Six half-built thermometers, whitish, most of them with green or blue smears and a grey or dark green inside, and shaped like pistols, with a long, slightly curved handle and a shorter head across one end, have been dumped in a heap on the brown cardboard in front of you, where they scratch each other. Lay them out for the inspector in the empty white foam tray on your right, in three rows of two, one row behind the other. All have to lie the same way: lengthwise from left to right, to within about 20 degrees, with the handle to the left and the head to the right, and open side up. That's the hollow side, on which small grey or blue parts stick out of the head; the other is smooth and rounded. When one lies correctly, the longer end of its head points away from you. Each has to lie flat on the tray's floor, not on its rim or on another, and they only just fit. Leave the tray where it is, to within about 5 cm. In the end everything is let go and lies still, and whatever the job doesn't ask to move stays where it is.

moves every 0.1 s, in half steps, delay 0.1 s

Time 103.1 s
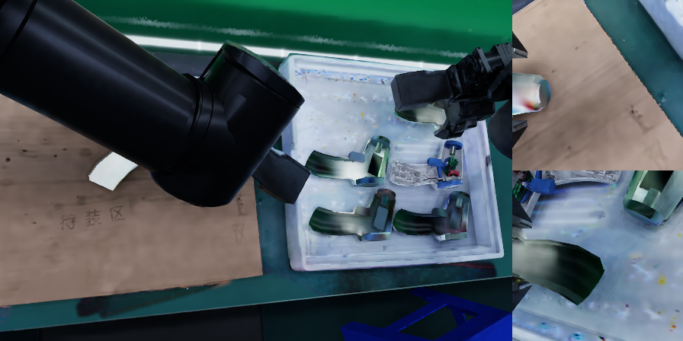C567 R641661318532595500486505599050e669575260 L532665295504599516455516412059e468564278

R498536492 L500540500
R499518496500500500514 L502522500500500502460
R499508496500500500508 L500508498500500502460
R502502498500500500505 L502502498500500500460
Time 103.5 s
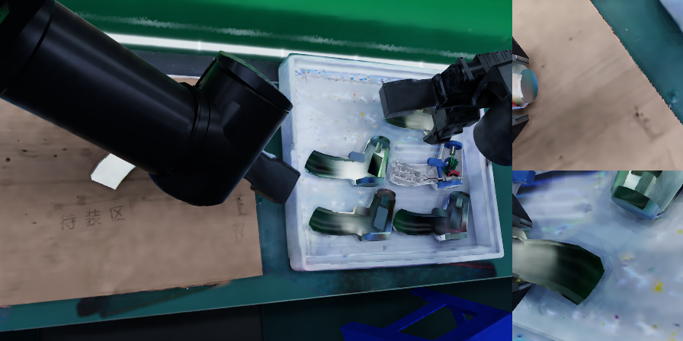C567 R641666317532595499486505599053e668578261 L532671296503599516455516412048e470567278

L502502498500500498460
L500502498500500500460
L500502498500500500460
hold
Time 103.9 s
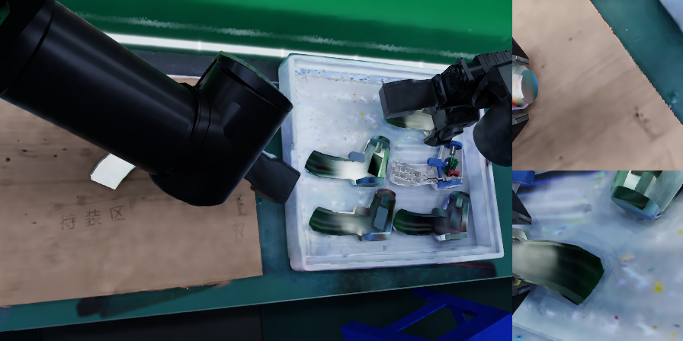C567 R641667317532595499486505599057e668577261 L532671296503599516455516412047e470568278

hold
R496472501
R490442500
R491424506 L502488498
R495426507 L502474498
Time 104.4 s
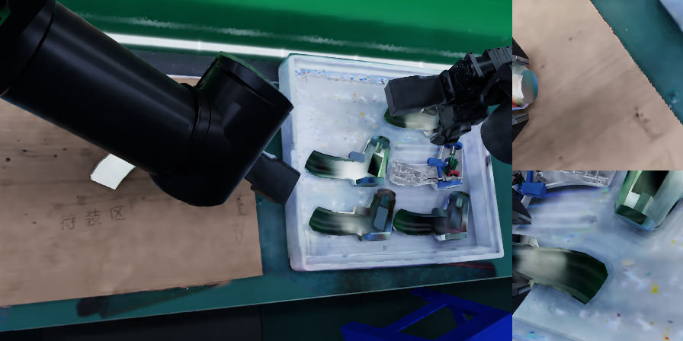C567 R640660316532595498486507599057e669575260 L532671296503599516455516412047e470567278

R500434508 L500468500
R500458508 L499478504
R499482506 L498474502
R500494502 L500468500
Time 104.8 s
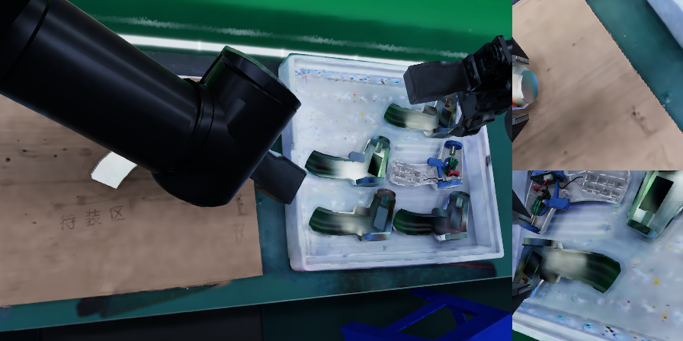C567 R639650317532595499486506599057e671571260 L532667295503599516455516412047e469565279

R500496502 L501464504
R500498502 L501470504
L501476504
L500480502
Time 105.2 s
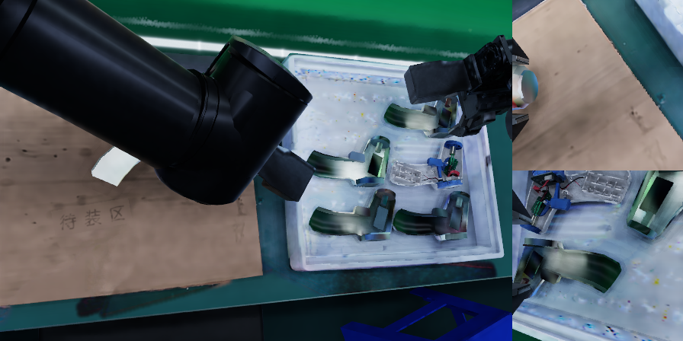C567 R639650317532595499486506599057e671571259 L532661296503599516455516412047e468562279

L498484500
L498486500
L500486500
L500486502
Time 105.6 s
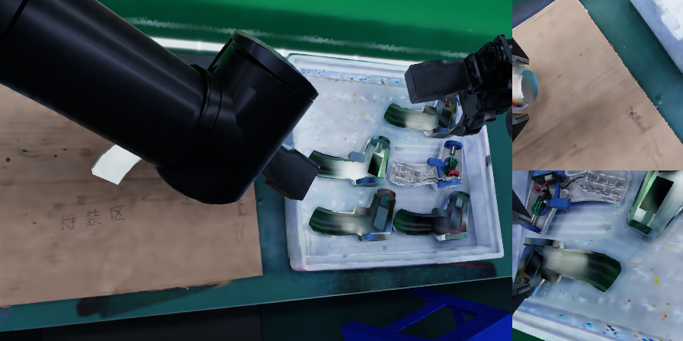C567 R639649317532595499486506599057e671571260 L532659296503599516455516412047e467560279

L500486502
L498490500
Re499490506 L498494500
Re499490506 L498496500
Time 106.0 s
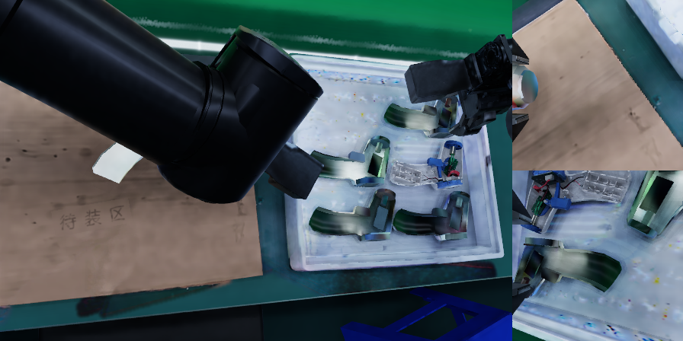C567 R639650317532595499486506599057e671570260 L532657296503599516455516412047e467559279

hold
hold
hold
hold
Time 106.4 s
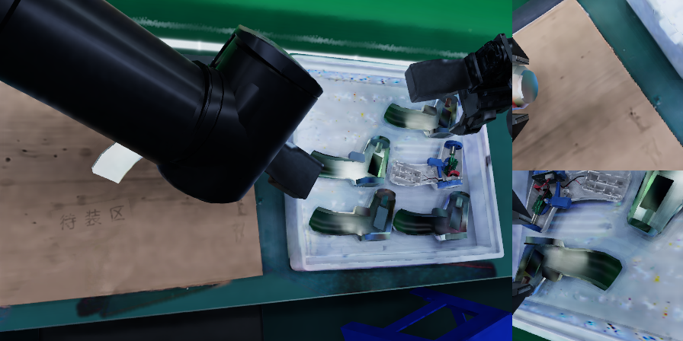C567 R639649317532595500486505599057e671570260 L532657296503599516455516412047e467559279

hold
hold
hold
R476490493503498516500 L507492503488492490490
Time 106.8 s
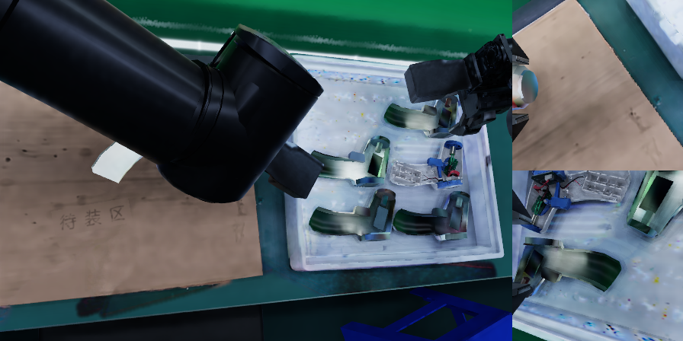C567 R639649317532595499486505599057e672569260 L532657296503599516455516412047e466559279

R451480484507494531500 L511486506476484483490
R444472479510492535500 L510482518475480481490
R446474477510492535500 L511482514475480479490
R446474477510490535500 L513484512475480479490
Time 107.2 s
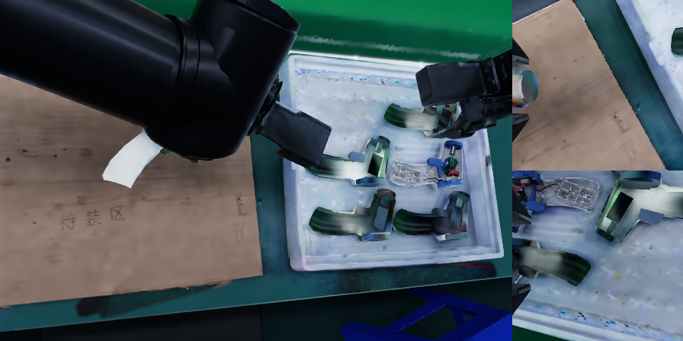C567 R629646314512599505482497598057e676566254 L534653296514599500465505406047e461559276

R448474477512492534500 L511484512475480479490
R446474477510492535500 L513484512475482479490
R448474477509492533500 L511484512475482481490
R448474479509492533500 L511486512473480479490
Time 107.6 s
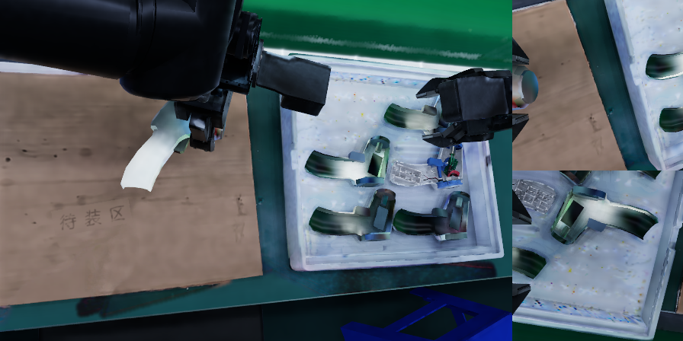C567 R617641310485598513478484596057e680560246 L537649297529594484477491403047e456561273

R448474477509492533500 L513486512473480479490
R448474479510492535500 L511486512473480481490
R448476477510492535500 L513484512475482479490
R450478476509492533500 L511486512475480479490
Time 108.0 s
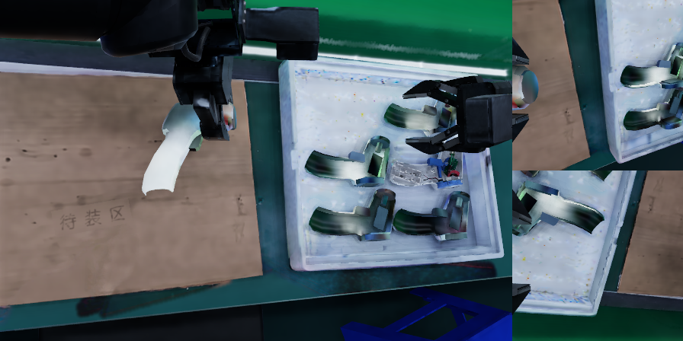C567 R603634305456588519478469593057e683554239 L540645299547583470488472405047e454564271

R449480474507492533500 L510488510473480479490
R447478475508492535500 L512486510473482479490
R449480474507492533500 L511486512473482481490
R449480474507492533500 L511486512473480481490
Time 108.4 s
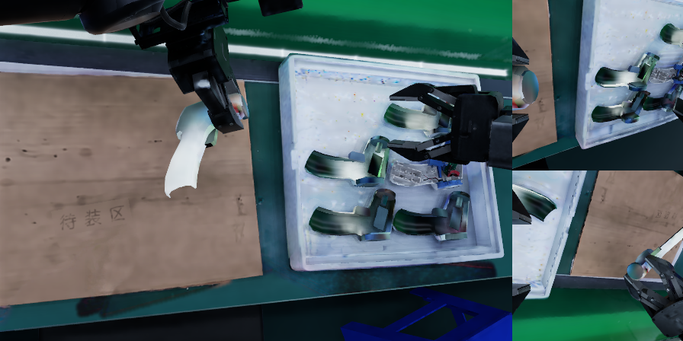C567 R591628301434572522482457588057e684552236 L543641301563568462495455411047e454569269

R447480475508492535500 L512486510473480479490
R447482475507492533500 L512486508473482479490
R445482473505492534500 L512486510473482479490
R443480474508492535500 L515486511473482479490
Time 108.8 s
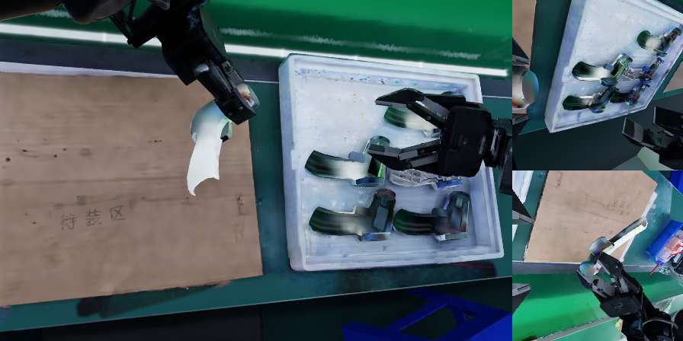C567 R581623297419554522489448585057e684553236 L545637302576552460498440420047e454572268

R443480474508490535500 L512488510473482481490
R443480474506490536500 L512488510473482481490
R443480476508492535500 L512486508473482479490
R447484475507492531504 L512488508475482481490
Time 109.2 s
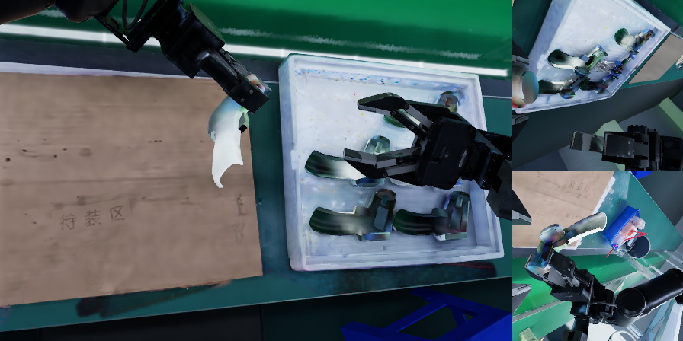C567 R570618292406529519498441580057e682561240 L548633304587532462498426433047e455577267

R454486477506492527500e482556512 L510492506479486486490
R464488483505494521500e483550508 L507494505483488489490e504508499
R481496488501498512500 L505498503490494494490
R493502495 L503500503486492491490
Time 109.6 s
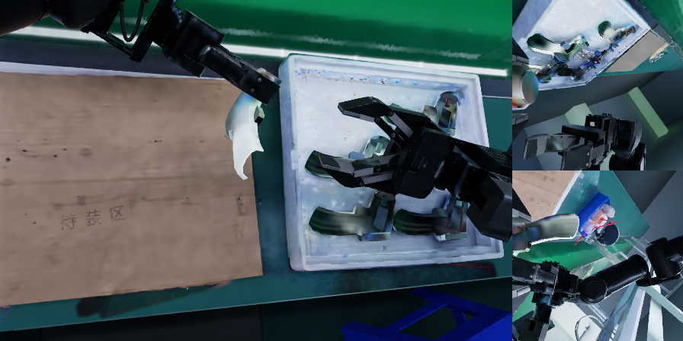C567 R562614289402512516505437578060e679569243 L550630305593518467496418443047e456580266

L510488510478484482490
L507496505483490489490
L505498503486492491490
L510490506483488487490
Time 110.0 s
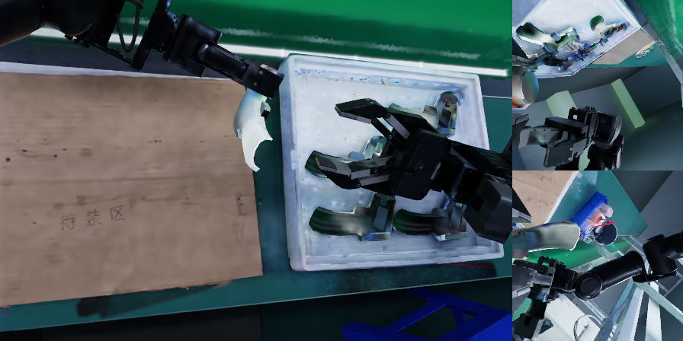C567 R561615288402511516506437578060e679570243 L551627307596505473492412454047e456583265

L507496503483488489490
L502502500490494494490
L501500504490494494490
L505496505488492492490
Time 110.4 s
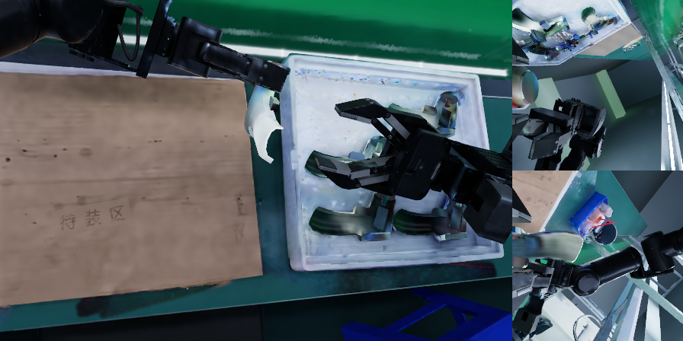C567 R561615288402511516506437578060e679570243 L552626308598496479488409461047e456585263

L507496503488492490490
L507496503488492490490
L504500501490494494490
hold
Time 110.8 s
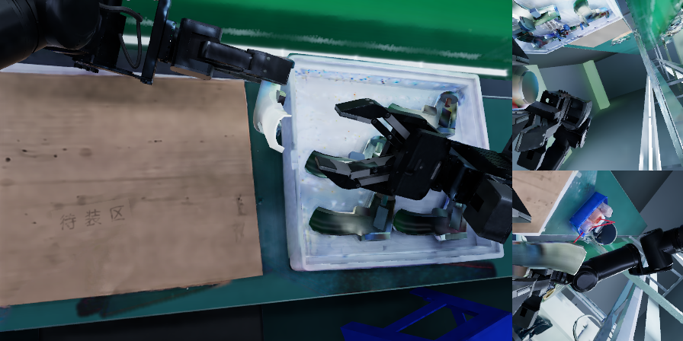C567 R561615288402511516506437578060e679570243 L553624308598489485485407467047e457587262

hold
hold
hold
hold
hold
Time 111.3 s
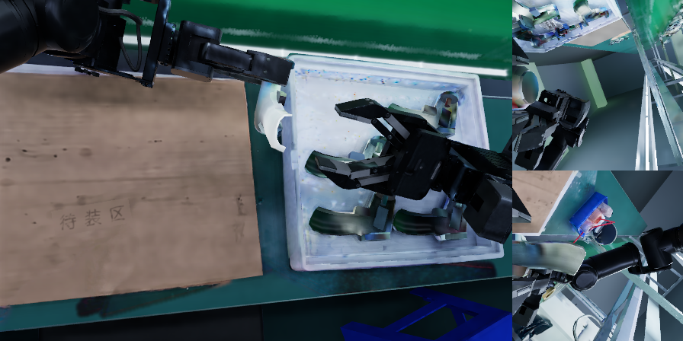C567 R561615288402511516506437578060e679571244 L553625308598489485484406468047e457587262

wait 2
R475502506500500498495
R453504510500498498495
R449498509
R471496506
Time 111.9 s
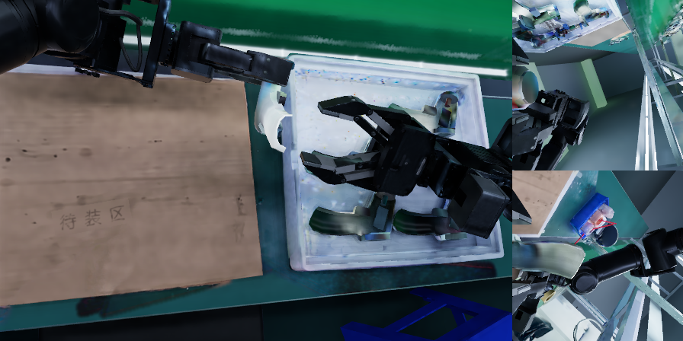C567 R555616289402512515504438578056e677574246 L553625308598489485484406468047e457587262

R477500505
R475502506
R474500504
R478500503
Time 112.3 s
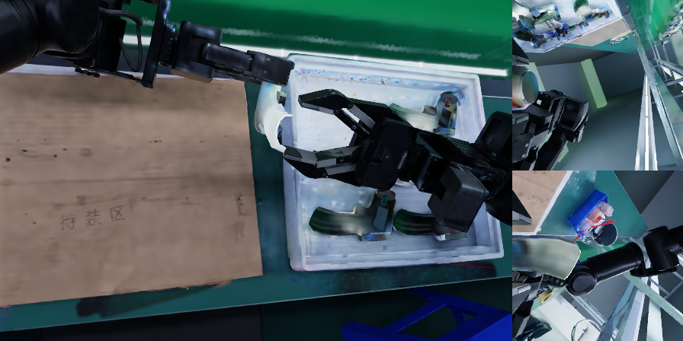C567 R550616291402512515504438578056e674578248 L553625308598489485484406468047e457587262

R486500503
R488500503
R488502503
R488502503
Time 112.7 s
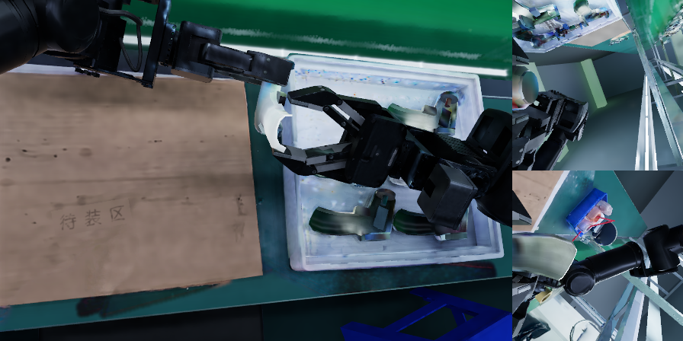C567 R547616291402512515504437578056e673580249 L553625308598489485484406468047e457587262

R490502502
R490502502
R492502502
R496502501500500498460
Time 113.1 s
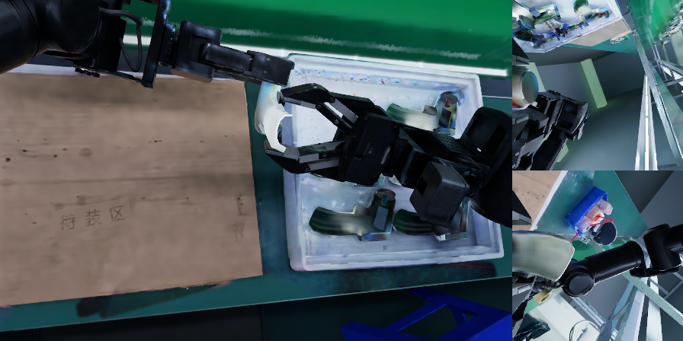C567 R545616291402511515505437578056e672581250 L553625308598489485484406468047e457587262

R498502500500500498460
R498500500500500500460
R500500500500500500460
R500500498500500500460
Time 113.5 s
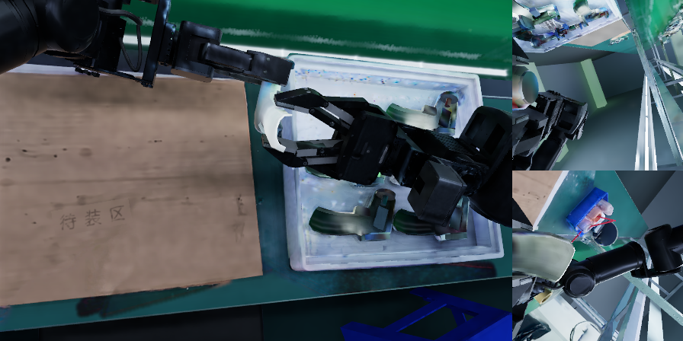C567 R545616292402512515504437578042e671581250 L553625308598489486484406468047e457587262

R500500498500500500460
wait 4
L500500500500500500514
L500500500500500500514
L500500500500500500512
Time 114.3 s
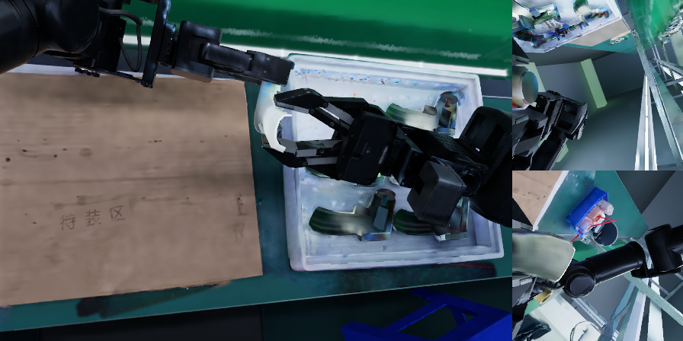C567 R545616291402512515504437578042e671581250 L553625308598489485484406468052e457587262

hold
hold
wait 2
L479502505
L457504507
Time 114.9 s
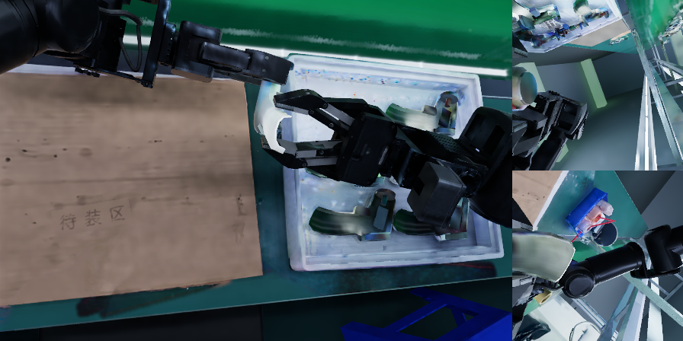C567 R545616291402512515504437578042e671581250 L553625308598488485484406469060e456587262

L441510511
L441510511
R512510508495504489490 L436496506
R524520515491506477490 L430484499
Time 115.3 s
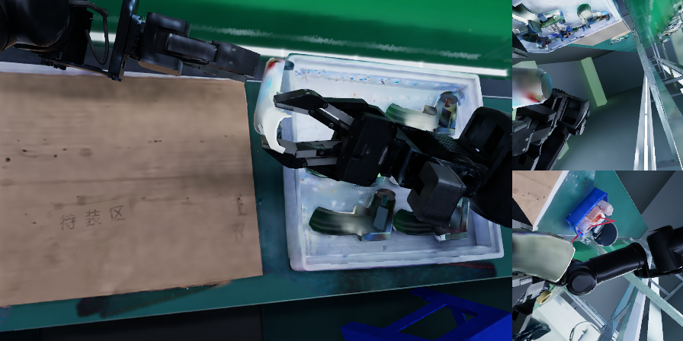C567 R545617291402514515503438578042e672581250 L542626309598488485484406469060e453585260

R524512515494506481490 L440482499
R524510515494506481490 L444480496
R528518514491506475490 L437476493
R524514515491506479490 L442480496
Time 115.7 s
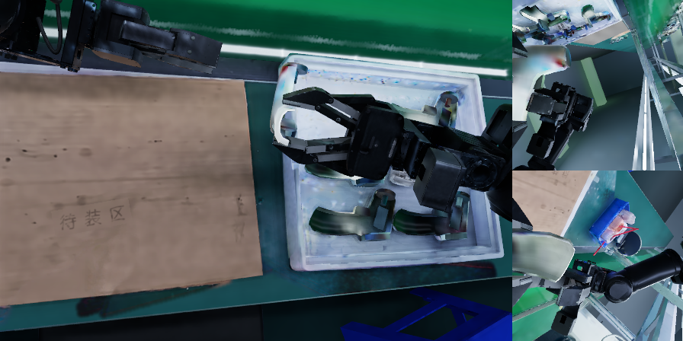C567 R550622294406530518497444583042e674576249 L530622309598488485484406469060e448582257

R526514517491506477490 L471490500
R533522519490508472490 L494498499
R536520523489510470490
R535520521487508468490
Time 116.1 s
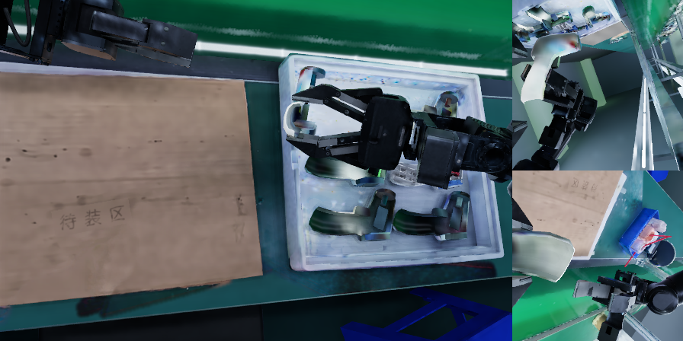C567 R557627298415549519492453588042e676572250 L525620309598488486484406469060e444579256

R536520523489508468490
R534518525489508470490
R531518522487508470490
R532518524489508470490
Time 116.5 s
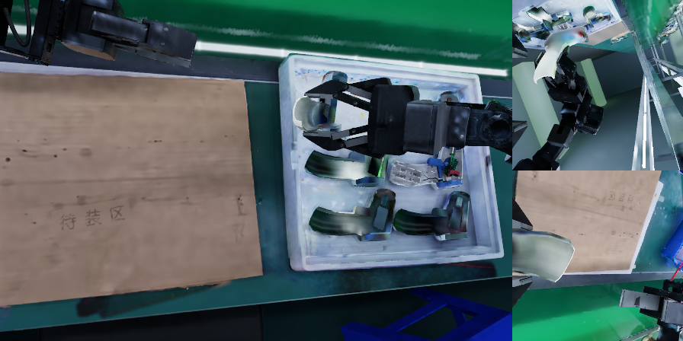C567 R566633302431571517488465593042e675571253 L525620308598488486484406468060e444579256

R529518522489508470490
R529520522489508470490
R529520522487508470490e469520537
R532522524487508470490e466520540
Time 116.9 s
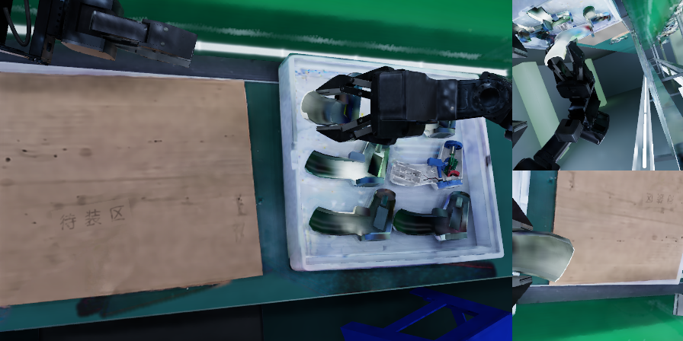C567 R574638305451586513487478597042e670572260 L525620308598489486484406468060e444579256

R529522522487508470490
R531524522487508468490
R532522524489508468490
R534522525489508468490
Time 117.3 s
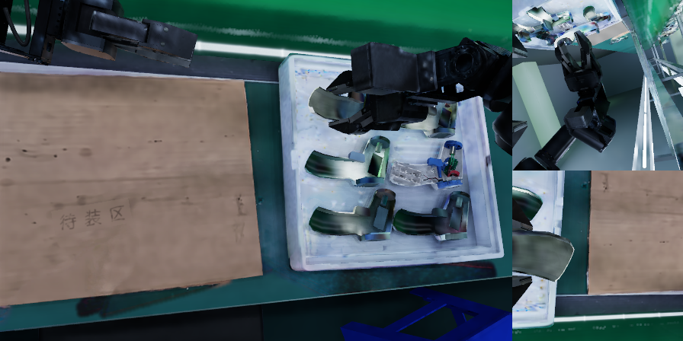C567 R582644309473596506490491599042e663575268 L525620308598489486484406468060e444579256

R518512517494504483490
R516510517495504485490
R523516513491506479490
R522516516493504479490
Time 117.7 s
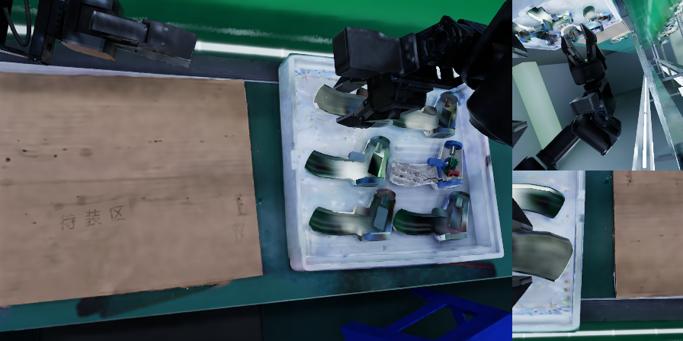C567 R588648312490600499494501600042e657573276 L525620308598489486484406468060e444579256

R511508512497502488490
R510506510498502490490
R512506508495504489490
R512506508497502488490
